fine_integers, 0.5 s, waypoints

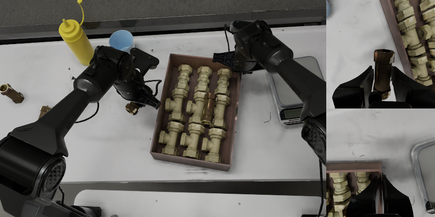R 413 -122 75, 17 -2 -98, -15 -99 0, 4. L 313 157 108, 7 -5 -100, -55 -84 0, 31. Camera 4 1 845, 35 11 -93, 4 -99 -11
41275,-12237,7458,31102,-2355,2734,388,31281,15679,10798,29838,-8947,1243,3056

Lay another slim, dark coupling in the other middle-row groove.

41300,-12242,7472,31064,-2341,2726,0,31953,2717,10324,30900,-2191,1752,0
